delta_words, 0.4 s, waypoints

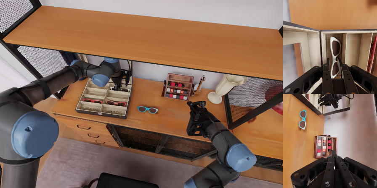R 238 590 317, -22 44 87, 6 -88 46, 0. L -156 808 565, 1 100 5, -14 5 -99, 25. Camera 855, 0 85 53, 100 0 0

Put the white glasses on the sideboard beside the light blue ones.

R right 0 tipaway 0 close 1 L down 14 near 1 tipaway 0 close 1
